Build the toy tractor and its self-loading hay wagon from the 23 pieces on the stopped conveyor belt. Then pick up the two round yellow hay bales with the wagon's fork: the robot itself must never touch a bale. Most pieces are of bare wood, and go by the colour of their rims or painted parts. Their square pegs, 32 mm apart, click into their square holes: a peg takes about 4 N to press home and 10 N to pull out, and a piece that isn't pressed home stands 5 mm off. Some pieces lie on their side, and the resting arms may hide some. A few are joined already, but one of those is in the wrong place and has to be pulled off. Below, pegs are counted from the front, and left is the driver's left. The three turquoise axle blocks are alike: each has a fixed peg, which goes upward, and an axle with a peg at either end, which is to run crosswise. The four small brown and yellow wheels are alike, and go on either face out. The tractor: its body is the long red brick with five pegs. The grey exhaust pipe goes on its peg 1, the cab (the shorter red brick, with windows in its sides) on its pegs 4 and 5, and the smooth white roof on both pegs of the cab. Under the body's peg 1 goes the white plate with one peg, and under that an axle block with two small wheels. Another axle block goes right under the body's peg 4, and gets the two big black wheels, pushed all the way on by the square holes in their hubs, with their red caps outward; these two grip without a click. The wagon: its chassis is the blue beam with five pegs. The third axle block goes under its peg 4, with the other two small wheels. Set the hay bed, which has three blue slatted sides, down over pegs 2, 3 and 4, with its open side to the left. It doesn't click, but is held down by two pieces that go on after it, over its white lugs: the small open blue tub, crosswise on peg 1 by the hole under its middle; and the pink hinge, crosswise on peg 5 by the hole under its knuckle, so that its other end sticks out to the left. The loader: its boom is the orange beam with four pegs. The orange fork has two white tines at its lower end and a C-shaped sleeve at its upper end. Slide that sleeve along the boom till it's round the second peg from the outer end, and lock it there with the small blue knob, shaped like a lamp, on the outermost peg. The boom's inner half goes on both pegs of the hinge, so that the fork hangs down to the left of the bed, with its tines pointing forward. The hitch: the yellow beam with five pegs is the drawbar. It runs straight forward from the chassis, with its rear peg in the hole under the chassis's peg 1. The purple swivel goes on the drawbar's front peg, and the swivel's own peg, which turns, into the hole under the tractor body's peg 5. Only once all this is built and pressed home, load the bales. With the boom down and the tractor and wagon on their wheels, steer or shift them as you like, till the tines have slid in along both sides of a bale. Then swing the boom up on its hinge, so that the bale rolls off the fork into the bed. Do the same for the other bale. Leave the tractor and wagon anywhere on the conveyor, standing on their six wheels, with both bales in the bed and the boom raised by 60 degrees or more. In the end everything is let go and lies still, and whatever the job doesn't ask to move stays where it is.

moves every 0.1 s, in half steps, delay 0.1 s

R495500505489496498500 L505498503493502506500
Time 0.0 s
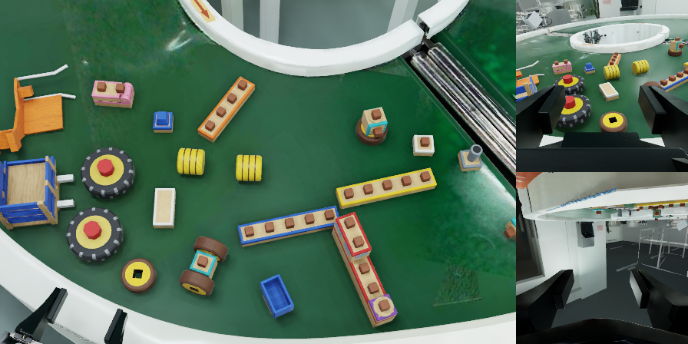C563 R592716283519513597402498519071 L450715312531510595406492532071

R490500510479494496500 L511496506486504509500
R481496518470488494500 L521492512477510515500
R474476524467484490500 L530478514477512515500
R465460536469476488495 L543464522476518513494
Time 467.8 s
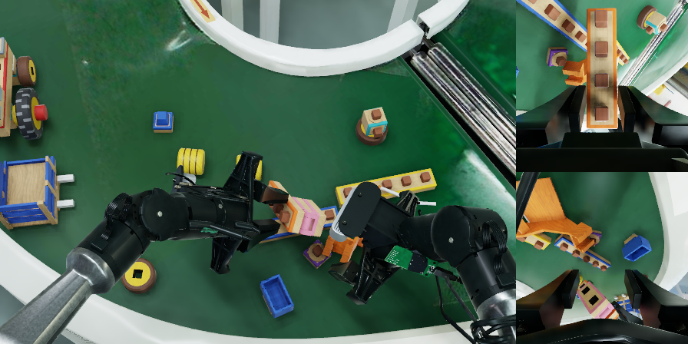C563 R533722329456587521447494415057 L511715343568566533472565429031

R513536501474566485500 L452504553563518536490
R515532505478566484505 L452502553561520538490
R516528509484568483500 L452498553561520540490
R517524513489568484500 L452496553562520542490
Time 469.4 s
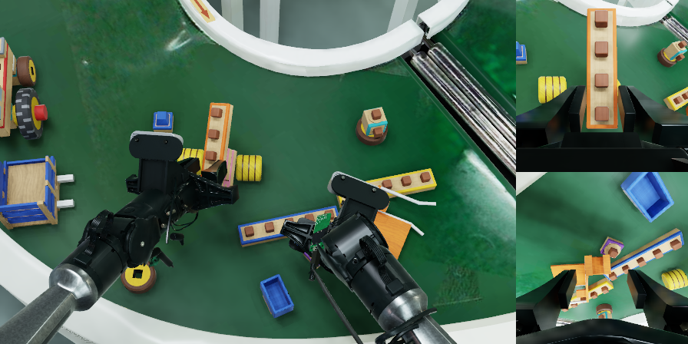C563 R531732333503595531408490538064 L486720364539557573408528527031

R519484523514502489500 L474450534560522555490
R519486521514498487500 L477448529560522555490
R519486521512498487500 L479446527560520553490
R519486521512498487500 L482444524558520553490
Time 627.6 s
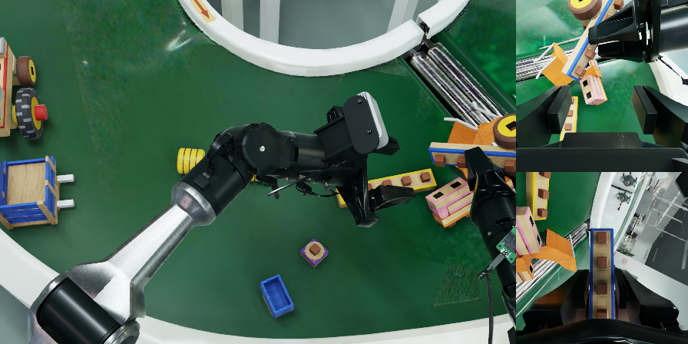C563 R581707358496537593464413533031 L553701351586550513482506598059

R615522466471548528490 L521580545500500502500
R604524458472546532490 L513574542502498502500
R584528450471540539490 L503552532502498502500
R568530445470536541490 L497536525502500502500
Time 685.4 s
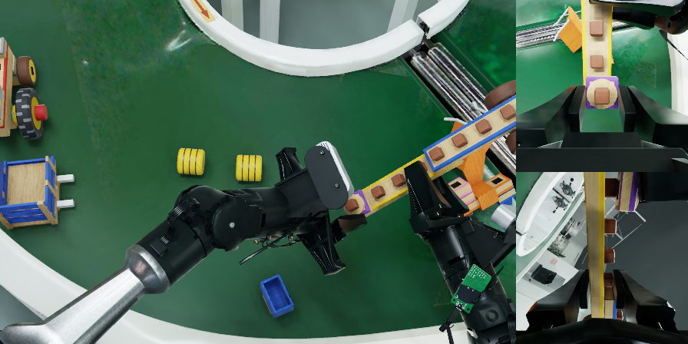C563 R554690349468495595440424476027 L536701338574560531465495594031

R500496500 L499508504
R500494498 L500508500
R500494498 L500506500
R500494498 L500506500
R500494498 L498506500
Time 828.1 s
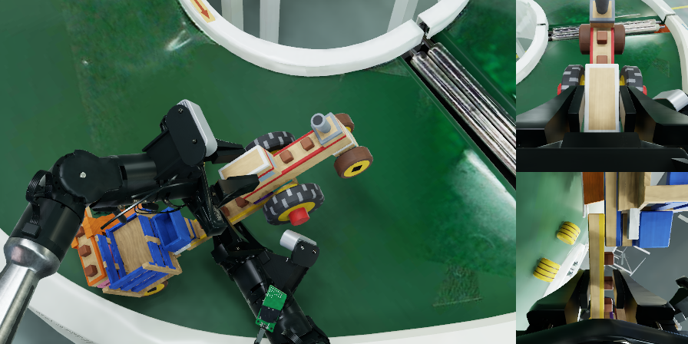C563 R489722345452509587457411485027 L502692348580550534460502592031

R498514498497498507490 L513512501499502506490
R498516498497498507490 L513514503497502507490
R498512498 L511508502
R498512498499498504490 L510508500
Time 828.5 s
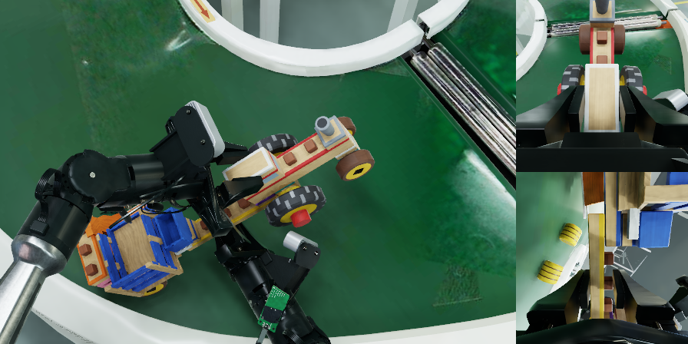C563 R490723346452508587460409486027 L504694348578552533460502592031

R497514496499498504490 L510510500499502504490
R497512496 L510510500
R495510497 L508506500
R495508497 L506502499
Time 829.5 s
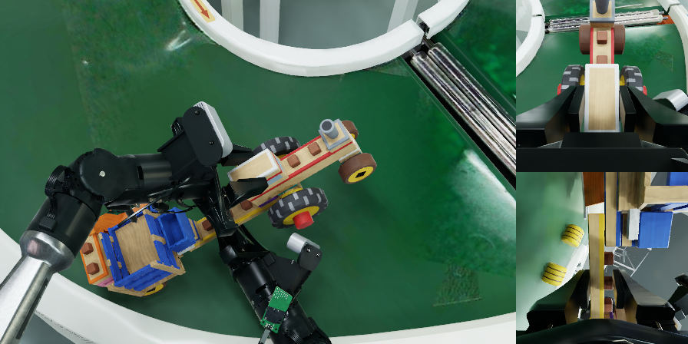C563 R490725346452507587463408486027 L505696349578554532460502592031

R495502497
R495502497
R495502497
R495502497
R495502497
R495502497
R495502497
R495502497
R497502496
R497502496
R498502498
R498502498
hold
R498502498498498500522
R498502498498498500522
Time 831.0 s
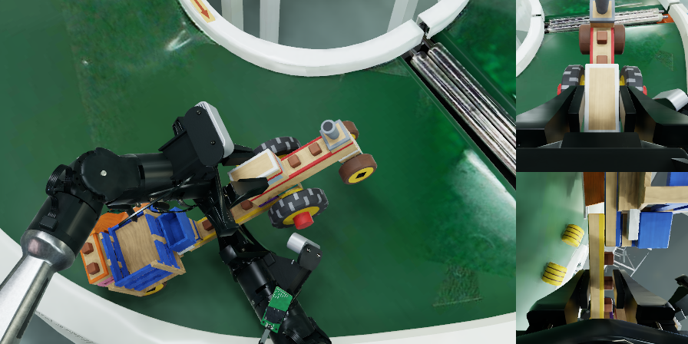C563 R490725346452507587463408486029 L505696349577555532461502592031

R498502498498500500517
R495502497
R493502495
R493502495501496494500
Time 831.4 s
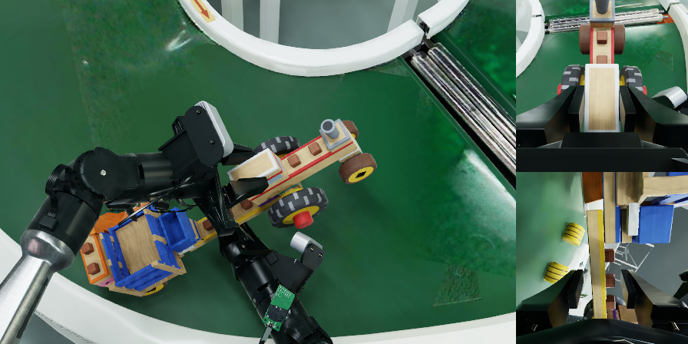C563 R491725347453507588465407488047 L505696349577554532461501592031

R493500495
R493498495
R495496497
R503500475
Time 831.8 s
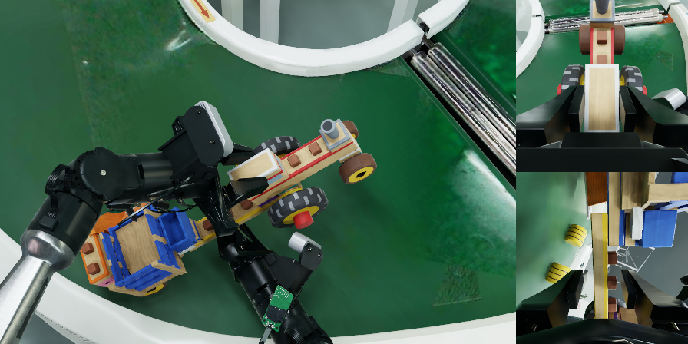C563 R491726346452508587463408489047 L505696349577554532461501592031

R513506452500498498500
R523506442
R531504444
R533492454
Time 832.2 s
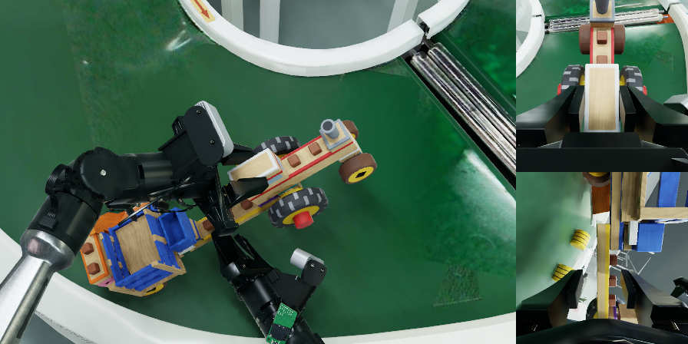C563 R492727339450510586461409488047 L505696349577554532461501592031

R533484461
R527474472
R522472479
R520470490
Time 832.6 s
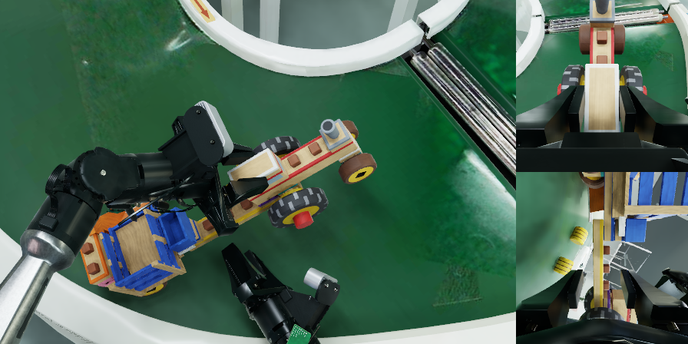C563 R496724332450509586462409487047 L505696349577554532461501592031

R520474498500504502500
R515490501 L515516505498500511490
R513506503 L531530510496500519490
R513516505 L541546518493500526490
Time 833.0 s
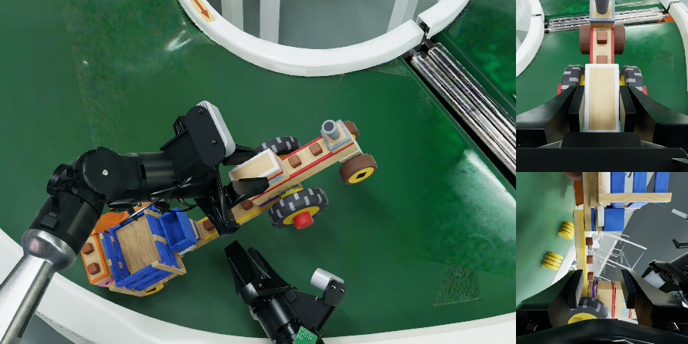C563 R496717331450506586464408485047 L506697349576556532461501592031

R511516506 L541556522492498528490
R513516505 L536558525494496528490
R511516504 L532556526495494527490
R509514504 L528554525495496527490
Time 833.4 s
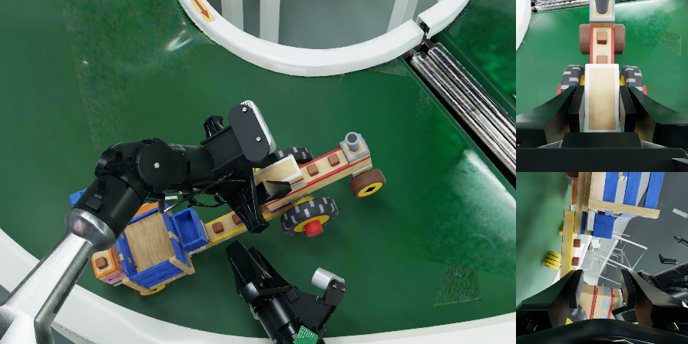C563 R497718331450506587464408486047 L513705351568569527462501593031

R507510503 L523552522497496527490
R504508501 L517548521499498527490
R502506500 L512542520501498524490
R500504500 L505536513498496519490
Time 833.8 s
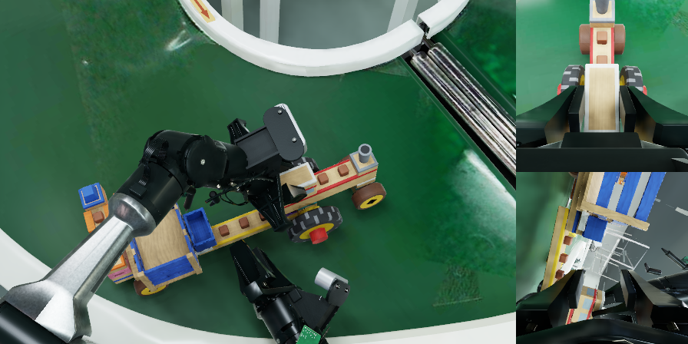C563 R498719332451507587463408487047 L518715353558578523462501592031

L498532509495496513490
L493518507498496509490
L491508508503498505490
L489508508503498505490
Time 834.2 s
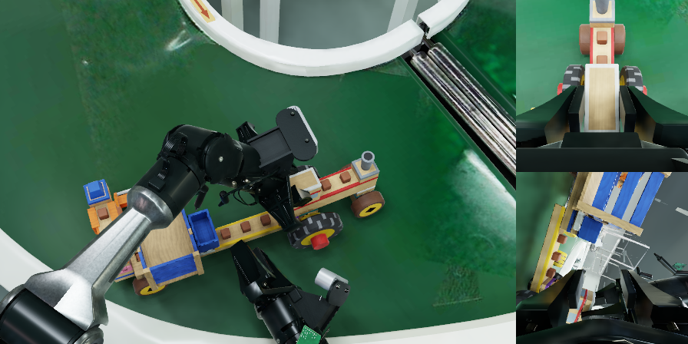C563 R498719332451507587463408487047 L519719353554582520461504592031

L489508508506498507490
L489508508506498507490
L489508508503498505490
L489506508503498505490
L491506508503498505490
L493506506
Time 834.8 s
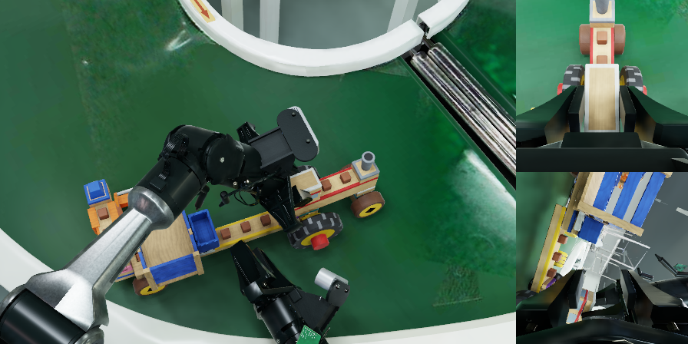C563 R498719332451507587463408487047 L519719353554582520461503592031

L493506506
L493506506
L495504505
L495504505
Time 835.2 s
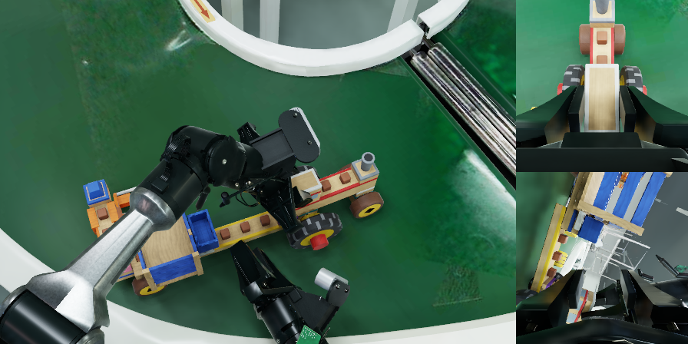C563 R498719332451507587463408487047 L519719353553582521461502592031

L495504505
L496504503
L496504503
L496504503
L496504503
L498504500
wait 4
L498502500500500500517
L498502500500500500517
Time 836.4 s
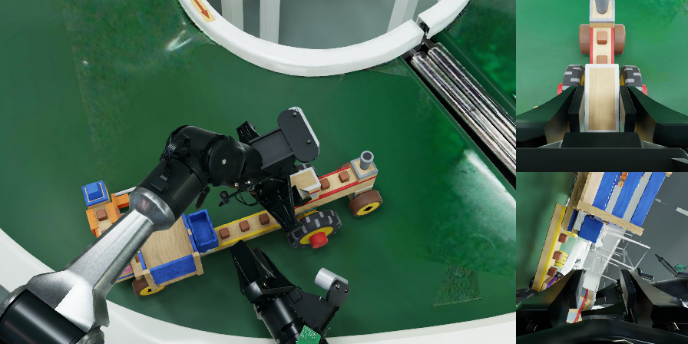C563 R498719332451507587463408487047 L519719353552582521461501592032

L498502500500500500514
L508500490
L508500488
L508500490
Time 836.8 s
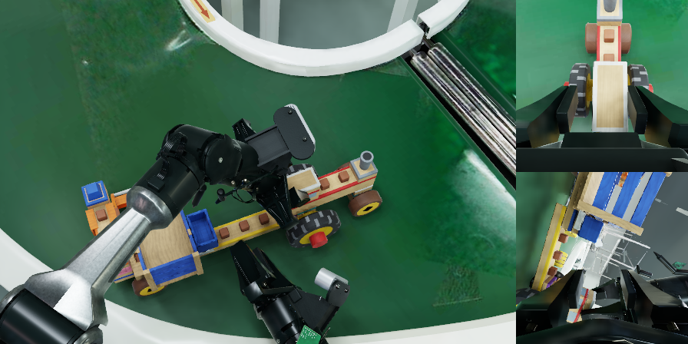C563 R498719332451507587463408487047 L518719355552582523460500592047

L504500491
R505496503505500493500 L500478490
R509492506507502482500 L496456489
R517486511510502471500 L494438489
R521478514515502466500 L490426490
R526466517519502461507 L465442507498490500500
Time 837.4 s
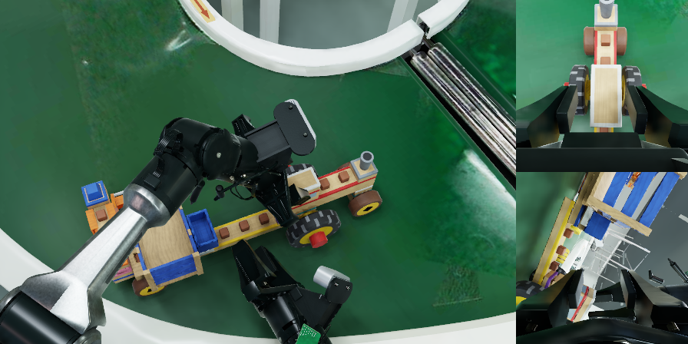C563 R500719333452510587454413485047 L517713354552582522461501592047

R528462519520502459507 L440460525496478503500
R529458521521500455510 L407478546496464503500
R529456523521500455507 L385484556496454503500
R528454525521500453509 L369490556495448503500
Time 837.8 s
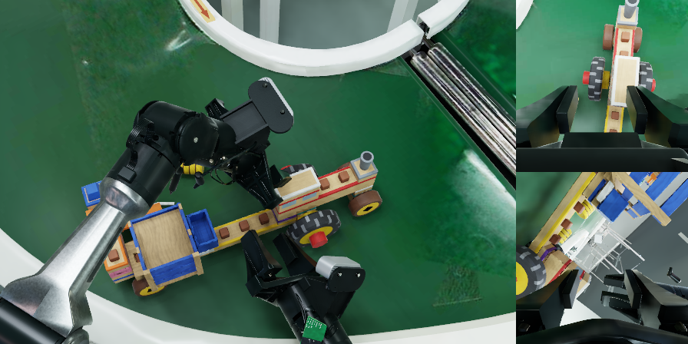C563 R505716336456514589435428478058 L507707358548583528449501586047

R528452527523498452507 L360494555495446503500
R528456527522498450509 L355496548495444503500
R528458529520498451506 L351498541495444503500
R525462530520498451500 L348498534496442503500
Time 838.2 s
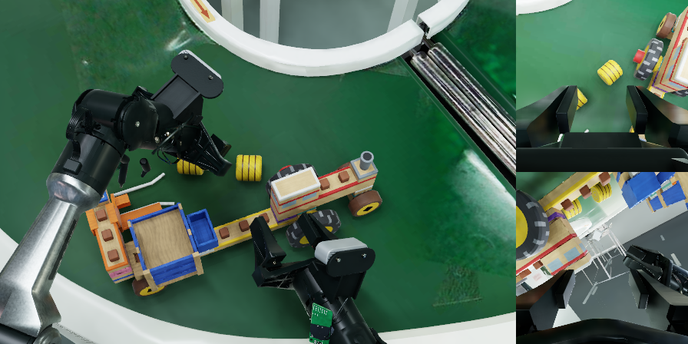C563 R511712340458517589418450471069 L484705367537584539425502566047

R521464530519496453500 L348498527496442503500
R519468531518496458500 L353496518499444504500
R517472531516496460500 L358496513499446504500
R512474530515498464500 L371498508499452504500
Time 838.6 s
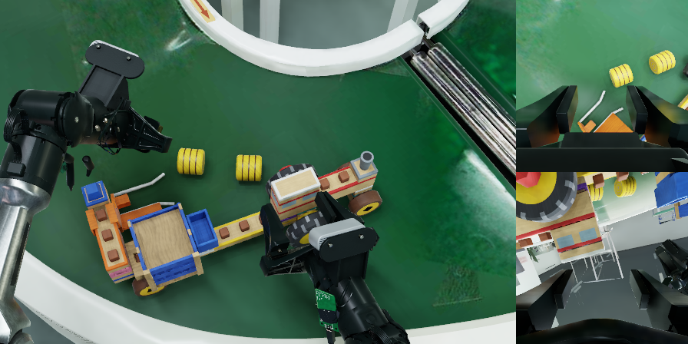C563 R515709345461520590409476466071 L459704371522586547408502539047

R510478531514498469500 L383500506500456502500
R508486527511498473500 L402502500500462502500
R508494527508498478500 L416502499501468504500
R502494518505498485500 L445502503501480504500
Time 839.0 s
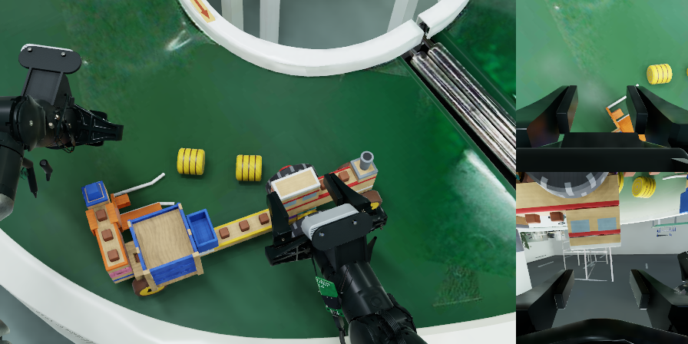C563 R517707350463521590407495463071 L441703370510586550401502516047

R498490511505498493500 L471504506501490504500
R497488505 L485506507
R499488504 L489506506
R499488504 L489504506
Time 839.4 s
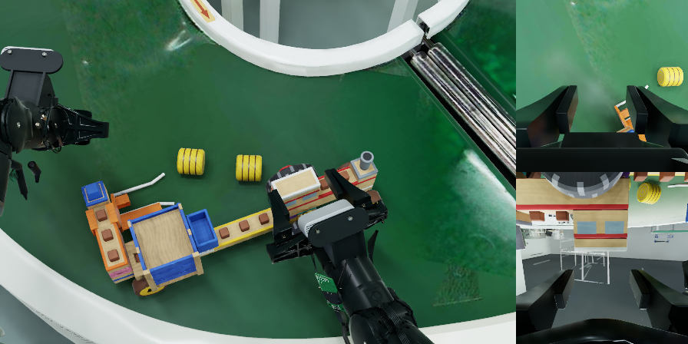C563 R517708351463522590408500462071 L437703370507586550401502510047

R499488504 L491504508
R499488504 L491504508
R498490502 L495504505
R500494502 L497504505
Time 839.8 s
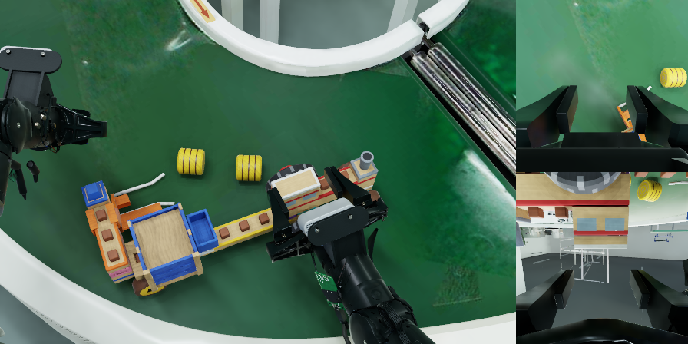C563 R517707351462521590408500462071 L436703370506586551400501510047

L499504504
L500504502
hold
hold
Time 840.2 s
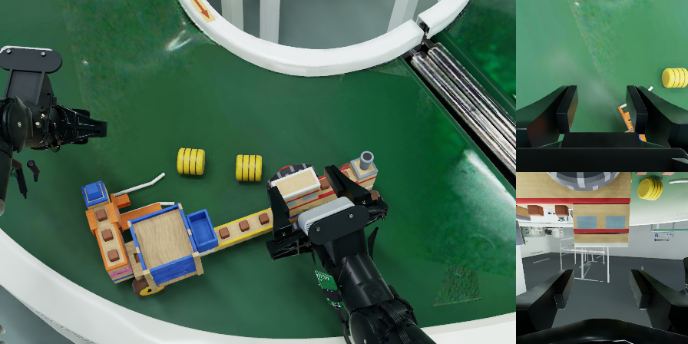C563 R517706352463521590408500462071 L436704370505586551400501510047

hold
R496522503
R493544507
R492554512
R493554514
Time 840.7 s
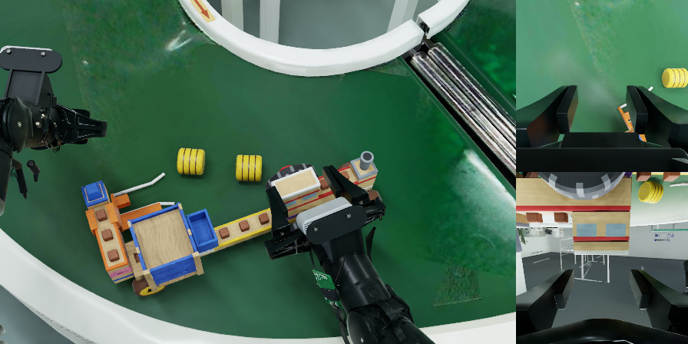C563 R517710353463521590408500462071 L436704370505586551400501510047

R492546512
R494536511
R496522509
R497510507
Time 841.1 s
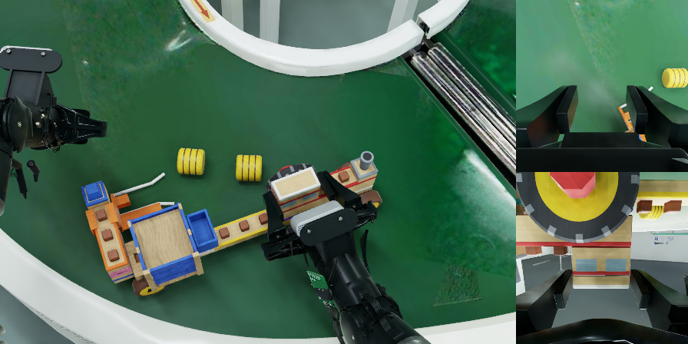C563 R516719355463523590408501462071 L436704370505586551400501509047

R499498504
R500490502
R500488502
R500488502
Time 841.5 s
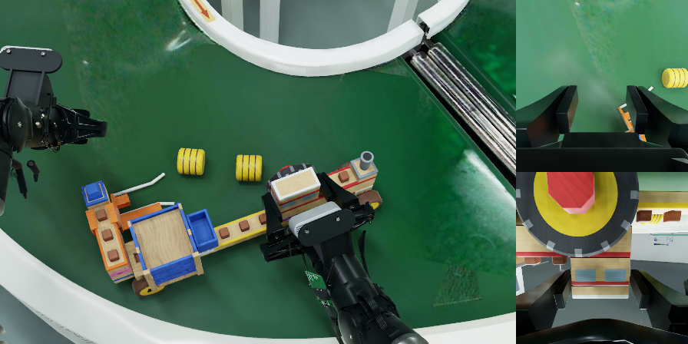C563 R516721355462523590408501461071 L436704370505586551400501509047

R500490500503502504460
R502494500502502502460
R500496498502502502460
R500496498502500502460
